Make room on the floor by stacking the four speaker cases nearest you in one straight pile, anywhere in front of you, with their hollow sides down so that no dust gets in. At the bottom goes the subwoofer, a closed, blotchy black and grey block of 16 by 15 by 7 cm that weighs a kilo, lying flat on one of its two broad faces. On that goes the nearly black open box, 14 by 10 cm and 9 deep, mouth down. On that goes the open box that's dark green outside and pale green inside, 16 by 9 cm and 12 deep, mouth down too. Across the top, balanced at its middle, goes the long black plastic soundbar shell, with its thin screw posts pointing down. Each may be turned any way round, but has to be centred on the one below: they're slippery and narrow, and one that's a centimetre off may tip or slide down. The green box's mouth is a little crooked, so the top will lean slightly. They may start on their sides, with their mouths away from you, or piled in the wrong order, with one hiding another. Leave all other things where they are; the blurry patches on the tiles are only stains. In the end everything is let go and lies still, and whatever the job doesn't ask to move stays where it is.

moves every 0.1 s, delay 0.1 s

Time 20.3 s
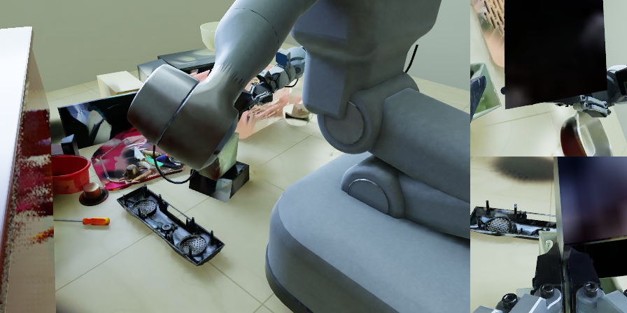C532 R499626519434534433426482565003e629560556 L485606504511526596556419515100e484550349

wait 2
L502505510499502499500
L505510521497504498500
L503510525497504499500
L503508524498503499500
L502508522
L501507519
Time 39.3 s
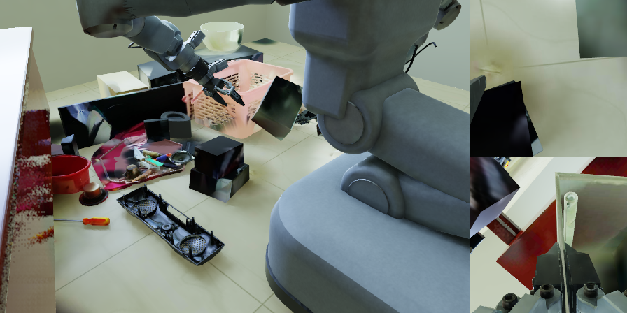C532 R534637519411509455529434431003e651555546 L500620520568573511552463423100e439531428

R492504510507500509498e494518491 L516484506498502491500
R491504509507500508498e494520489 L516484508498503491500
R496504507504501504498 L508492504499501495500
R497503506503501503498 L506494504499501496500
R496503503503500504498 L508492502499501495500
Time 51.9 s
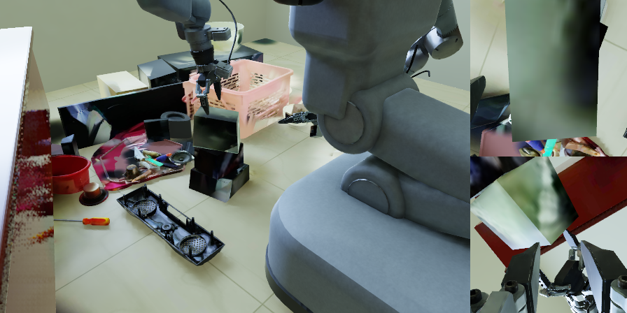C532 R535638528411498455541453422030e650571530 L480620516515599503468508406098e438512435

L488497474502504501461e495502467
L489506472502505500468
L488511471502505500479
L488514472502505501465
L487517471501505501470
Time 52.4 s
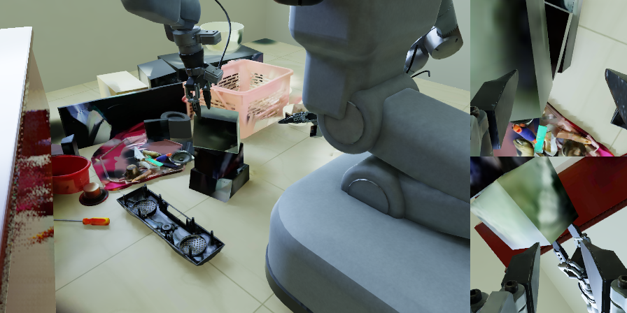C532 R535638528411498455541453422030e650571530 L473622504513599506461511409056e436512421

L489516473500505500478
L488519476500504501480e501511477
L488522477501505502485e502512479
L491521479501505501490
L490523481500504501500
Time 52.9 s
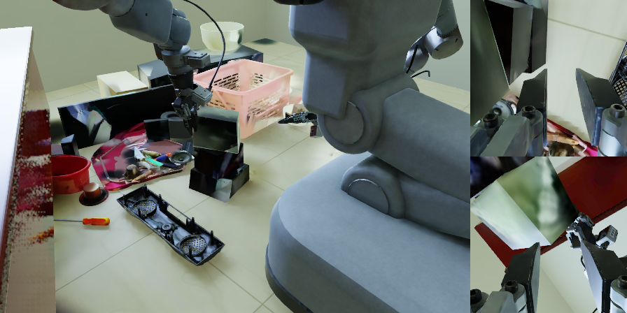C532 R535638528411498455541453422030e650571530 L466632491511599507452511413019e436515410

L489527482499504502500
L489528482498504502500
L490529484498505502500
L488531485498505502500
L489531485498504502500e501516500
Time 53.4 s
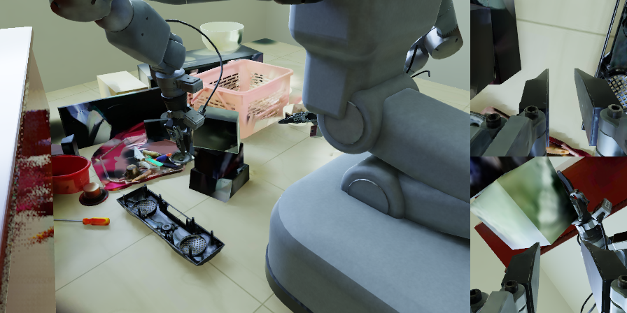C532 R535638528411498455541453422030e650571530 L460647482508600504443508418018e437520407

L489531486499504502500e502517500
L490531488499504502500
L489529488498504503500
L495519492499503502500
L495515493499502501500
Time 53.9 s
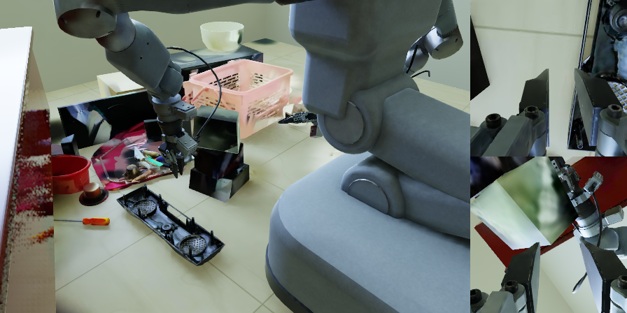C532 R535638528411498455541453422030e650571530 L455660476504600502437504422018e437525408

L494515494499502501500
L495515494499502501500
L497512496
L497510497500502501500
L497508497
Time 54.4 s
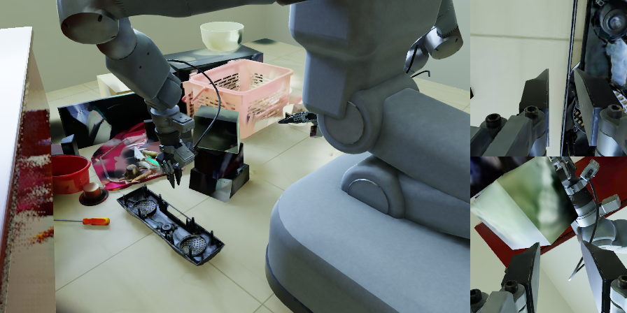C532 R535638528411498455541453422030e650571530 L452667473502600501434502424018e438528410

L499507497
L498507498499501501500
L498507499
L498506499e501507499
L498504499e501505497
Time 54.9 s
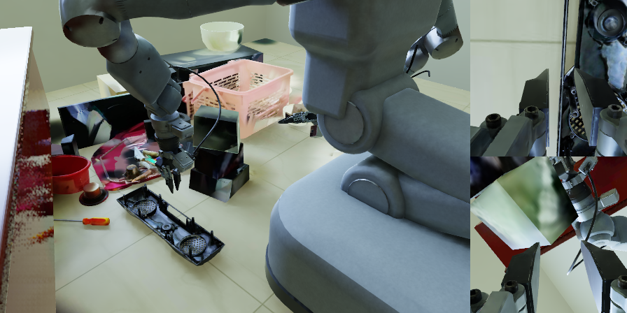C532 R535638528411498455541453422030e650571530 L451670472501600500433501426018e438529410

hold
L498499502
L499499502
L499499502
hold
hold
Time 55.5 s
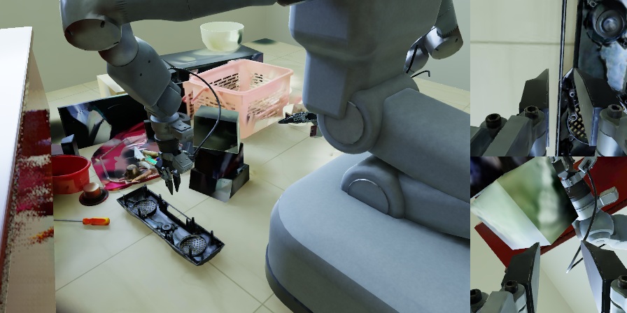C532 R535638528411498455541453422030e650571530 L451671472501600500433501425018e438531410

hold
L496512502500502500500
L493524504501503500500
L496519501
L497518497499501501500
L498519500
L500517500
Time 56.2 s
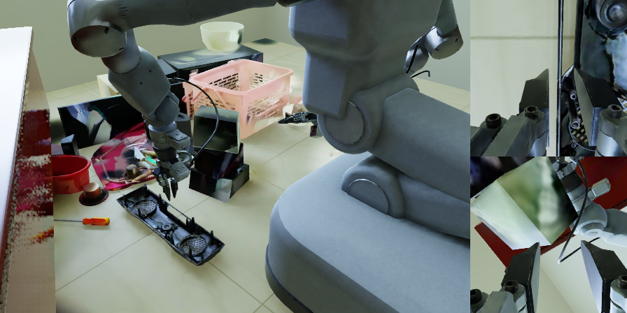C532 R535638528411498455541453422030e650571530 L449679473500600501431501427018e439535414

L499514498
L500513499
L502512499
L501510499
L501507499
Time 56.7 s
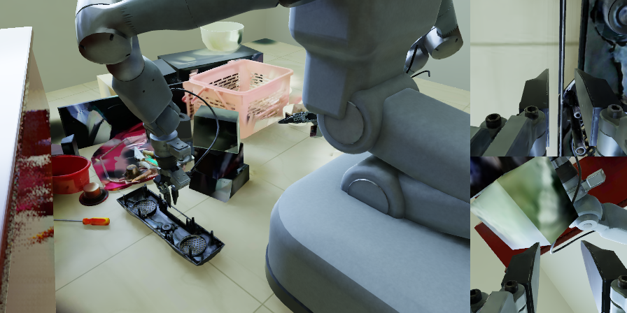C532 R535638528411498455541453422030e650571530 L448685473500600501431501427018e440538417

L501506499
L502508499
L502506499
L502505499
L501504500
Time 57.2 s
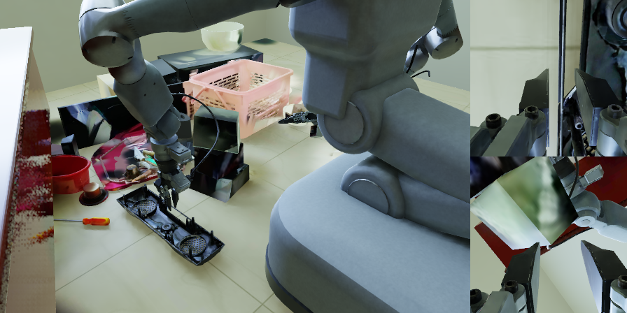C532 R535638528411498455541453422030e650571530 L448688473500600501431501427018e440540418

L502503500500501500482
L502502499500501500482
L503502499500501499490
L503502499
L502501499
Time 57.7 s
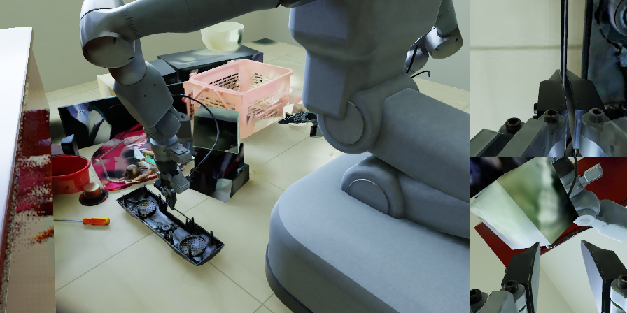C532 R535638528411498455541453422030e650571530 L448688473500600501431501428003e440540418

L502501499
L502501499
L502501499
L502501499
L502501499
L502501499
L502501499
L502501500
L502501500
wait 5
R500499500 L502486500500499500498
R499498500 L502471501499498499498
R497492499500499500519 L503462509499493497498
R496487498500499500519 L506462516499489495498
